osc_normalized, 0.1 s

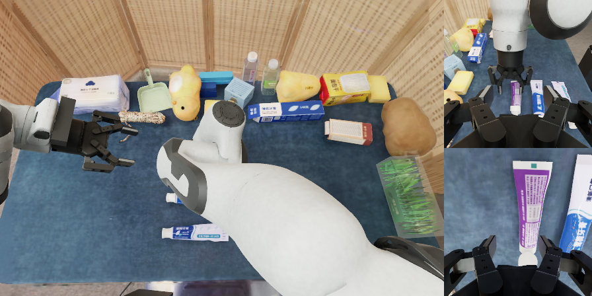R 489 103 76, -1 28 -96, -99 -11 -2, 58. L 448 239 274, 10 -83 -54, -99 -12 1, 68. Camera 235 9 837, 38 2 -93, 9 -100 1

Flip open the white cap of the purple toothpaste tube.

[-0.001, -0.006, 0.020, -0.003, -0.002, 0.000, -0.36, 0.000, 0.000, 0.000, 0.000, 0.000, 0.000, -0.60]
